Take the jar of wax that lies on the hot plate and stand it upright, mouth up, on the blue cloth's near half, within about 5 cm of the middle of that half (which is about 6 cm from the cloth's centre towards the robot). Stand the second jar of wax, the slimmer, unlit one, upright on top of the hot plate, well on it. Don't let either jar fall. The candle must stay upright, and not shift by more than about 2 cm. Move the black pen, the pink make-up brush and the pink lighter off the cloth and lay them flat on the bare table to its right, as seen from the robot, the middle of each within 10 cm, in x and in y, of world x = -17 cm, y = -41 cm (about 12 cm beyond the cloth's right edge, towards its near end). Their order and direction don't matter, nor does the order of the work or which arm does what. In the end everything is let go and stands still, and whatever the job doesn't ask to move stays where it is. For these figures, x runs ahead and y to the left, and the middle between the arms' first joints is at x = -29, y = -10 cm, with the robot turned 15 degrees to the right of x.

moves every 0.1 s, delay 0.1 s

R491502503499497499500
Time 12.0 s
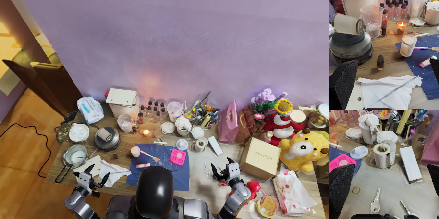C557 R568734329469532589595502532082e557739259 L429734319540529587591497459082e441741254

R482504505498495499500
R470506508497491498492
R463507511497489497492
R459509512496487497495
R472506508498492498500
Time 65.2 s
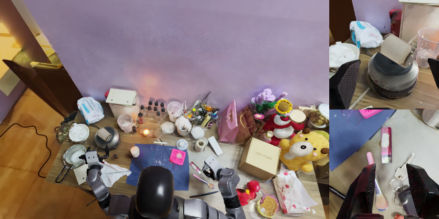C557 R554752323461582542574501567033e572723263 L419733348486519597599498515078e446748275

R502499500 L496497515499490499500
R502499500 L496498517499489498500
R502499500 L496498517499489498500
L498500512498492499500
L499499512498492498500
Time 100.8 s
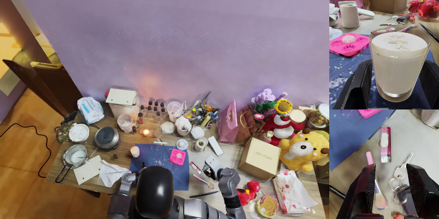C557 R555751323461582542574501567033e572722263 L501763319598512518519497402048e450748266

L496503501
L496503501
L496501501
L495501501
L495500500
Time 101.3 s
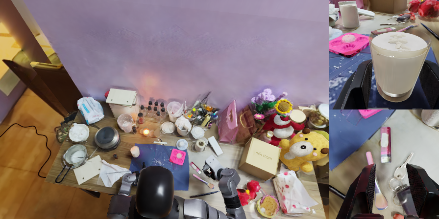C557 R555751323461582542574501567033e572722263 L502764319598511518519499402048e450748267

L495500500
L495500500
L495500500
L495500500
L495500500
L496500500
L497500500
hold
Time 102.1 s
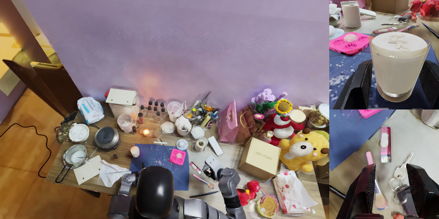C557 R555751323461582542574501567033e572722263 L501764319597511520520499402048e450748266

hold
hold
L499500500500500500529
L499500500500500500529
L500500500500500500523
L500500500500500500505
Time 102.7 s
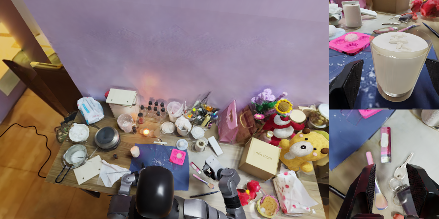C557 R555751323461582542574501567033e572722263 L500764320597511521521499402073e450748266

hold
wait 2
L495491499
L491483498
L482469496
L477460495
